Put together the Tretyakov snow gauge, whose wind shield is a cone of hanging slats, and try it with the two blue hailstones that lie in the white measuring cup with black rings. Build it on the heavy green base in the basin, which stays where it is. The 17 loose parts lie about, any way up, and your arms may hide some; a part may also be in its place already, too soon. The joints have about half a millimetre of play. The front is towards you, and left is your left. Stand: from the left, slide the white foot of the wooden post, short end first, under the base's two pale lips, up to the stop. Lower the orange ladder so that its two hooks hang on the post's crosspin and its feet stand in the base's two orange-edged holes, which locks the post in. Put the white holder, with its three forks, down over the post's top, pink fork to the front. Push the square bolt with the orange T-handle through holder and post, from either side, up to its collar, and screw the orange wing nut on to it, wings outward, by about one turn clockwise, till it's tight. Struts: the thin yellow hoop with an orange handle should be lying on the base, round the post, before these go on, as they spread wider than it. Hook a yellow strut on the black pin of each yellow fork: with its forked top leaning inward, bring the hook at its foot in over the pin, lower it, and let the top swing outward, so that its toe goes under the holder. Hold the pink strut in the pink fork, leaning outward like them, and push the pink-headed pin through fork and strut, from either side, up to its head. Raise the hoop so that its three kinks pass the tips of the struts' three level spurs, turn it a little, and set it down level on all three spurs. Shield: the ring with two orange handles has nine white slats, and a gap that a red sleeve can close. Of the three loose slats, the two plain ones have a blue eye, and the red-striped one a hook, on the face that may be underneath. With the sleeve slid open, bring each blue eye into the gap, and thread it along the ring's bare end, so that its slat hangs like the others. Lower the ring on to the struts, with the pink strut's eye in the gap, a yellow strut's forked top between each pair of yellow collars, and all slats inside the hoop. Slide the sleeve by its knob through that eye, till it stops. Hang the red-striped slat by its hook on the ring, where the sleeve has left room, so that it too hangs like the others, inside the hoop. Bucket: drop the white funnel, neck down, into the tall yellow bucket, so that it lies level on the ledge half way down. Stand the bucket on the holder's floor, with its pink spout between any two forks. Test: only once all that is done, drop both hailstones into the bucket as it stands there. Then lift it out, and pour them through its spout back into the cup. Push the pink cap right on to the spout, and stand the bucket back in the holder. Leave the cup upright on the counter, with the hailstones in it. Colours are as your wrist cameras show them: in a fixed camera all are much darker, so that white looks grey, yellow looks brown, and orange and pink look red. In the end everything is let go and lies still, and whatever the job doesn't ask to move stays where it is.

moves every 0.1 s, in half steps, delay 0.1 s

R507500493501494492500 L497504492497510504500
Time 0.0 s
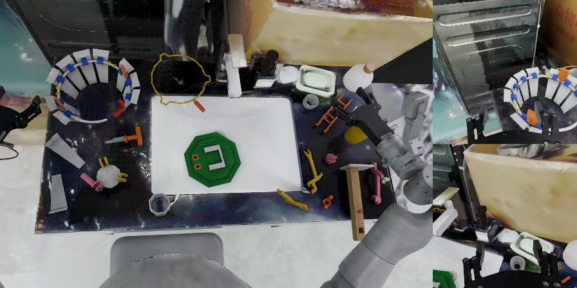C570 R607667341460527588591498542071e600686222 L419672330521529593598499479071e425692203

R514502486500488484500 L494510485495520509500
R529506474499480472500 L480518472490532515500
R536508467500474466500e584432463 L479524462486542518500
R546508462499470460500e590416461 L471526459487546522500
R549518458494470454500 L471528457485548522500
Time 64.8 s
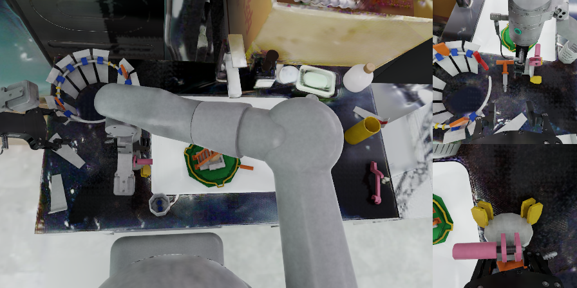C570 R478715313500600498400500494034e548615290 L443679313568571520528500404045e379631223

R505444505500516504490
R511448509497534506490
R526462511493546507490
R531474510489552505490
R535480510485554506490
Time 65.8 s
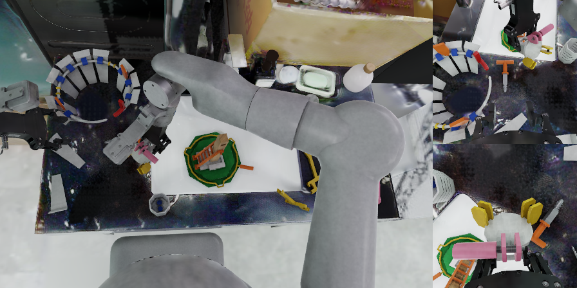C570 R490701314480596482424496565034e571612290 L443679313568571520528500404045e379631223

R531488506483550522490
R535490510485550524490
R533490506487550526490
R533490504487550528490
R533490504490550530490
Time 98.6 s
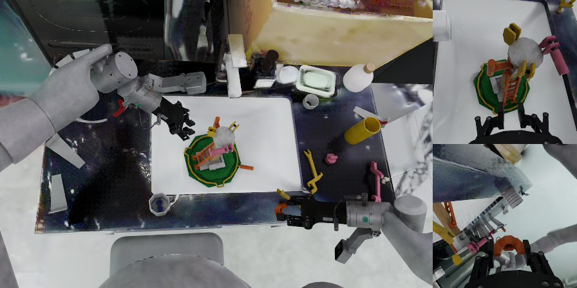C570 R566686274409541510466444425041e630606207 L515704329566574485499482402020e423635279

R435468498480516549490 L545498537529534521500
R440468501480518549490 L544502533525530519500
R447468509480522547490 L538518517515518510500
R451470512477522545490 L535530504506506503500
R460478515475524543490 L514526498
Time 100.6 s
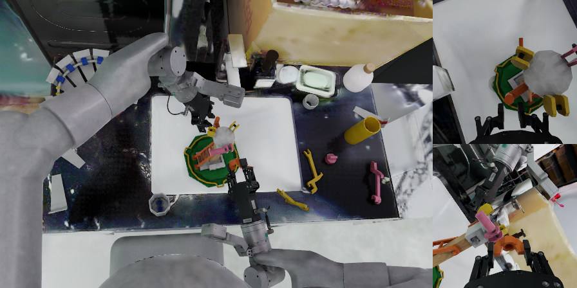C570 R543693302477496597548413508041e627653232 L527708335550586488475501403020e445631285

R493562521472520520490
R493552521480516517490e472554473
R493538523487510510490e478544468
R496530517491506505490
R497514510
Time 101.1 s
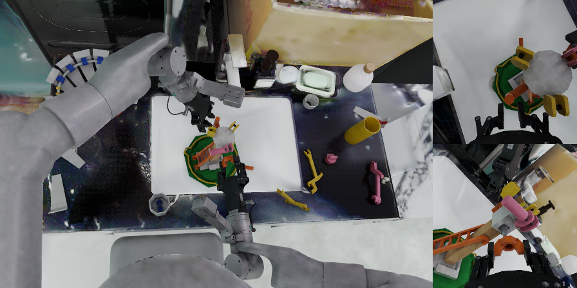C570 R541707308490515598561423518041e621665229 L527708335550586488475501403020e445631285

R499502504
hold
hold
L506510499
L510518499
L510518497
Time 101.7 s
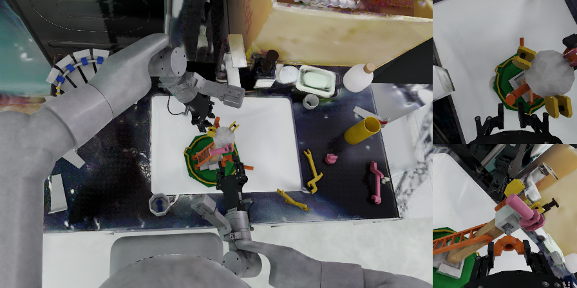C570 R541708309490516598562424518041e620666229 L528709336550586488475501403020e446632285

L508516497
L508514497498498500500
L508512497
L506510499
L506512499
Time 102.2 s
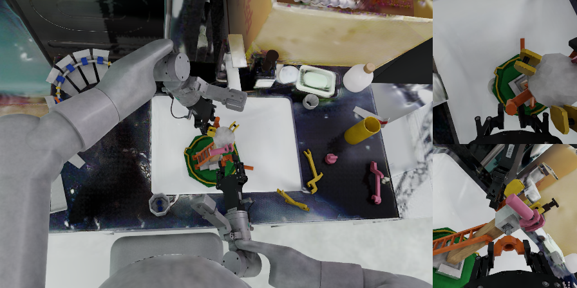C570 R541708309490516598562424518041e620666229 L530713335550586487476500403020e448634285

L506510497
L504504498500500500479
L502500500500500500479
L502500500500500500488
L500500500500500500489
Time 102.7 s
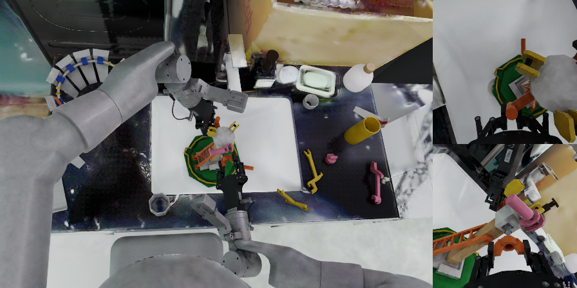C570 R541708309490516598562424518041e620666229 L531714335550586488476500403012e449635285

L500500498500500500489
hold
L500500498
L500500496
L500500496
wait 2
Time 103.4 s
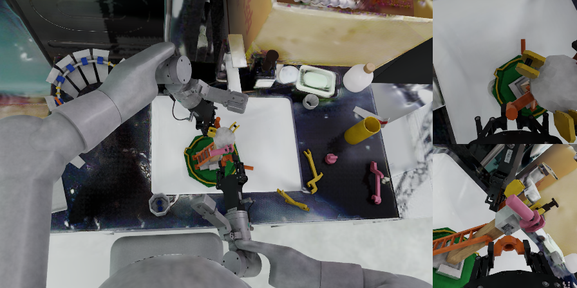C570 R541708309490516598562424518041e620667229 L531714335550586488476500403012e449635285

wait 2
R501500506500502500490
R499500510498504500490
R498498512
R495496511e494510483
R495498509e495510478
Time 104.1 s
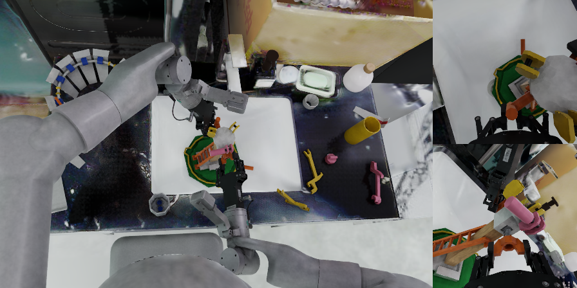C570 R541707311492516598562424517041e619668229 L531714335550586488476500403012e448635285

R500506502
R498504502
R499504504
R499504504
R499502506e496506482
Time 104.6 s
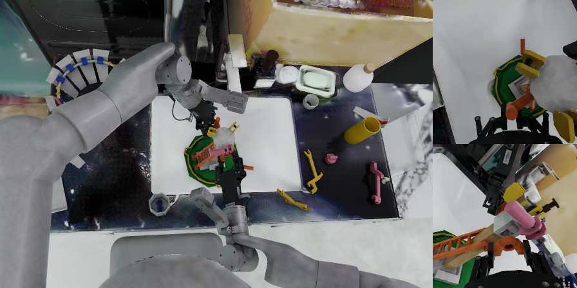C570 R541708312492516598562424517042e618669227 L531714335550586488476500403012e448635285

R499500506e496508480
R502502502
R500502504
R499500506
R499500504496500515490
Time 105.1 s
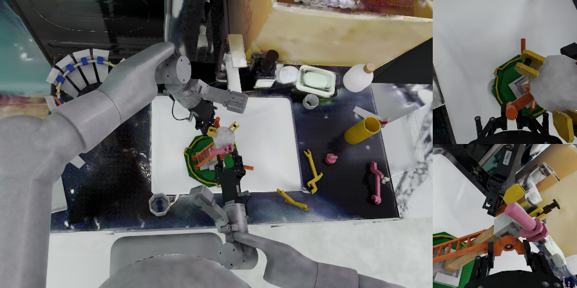C570 R540708313492516598563424518042e618670224 L531714335550586488476500403012e448635285

R499500504490500531490
R500500502486498546490e515484474 L503500496
R500500502485498556490e517478472 L503500496
R502502500481500561490 L505500493
R502500500481500561490 L505500491
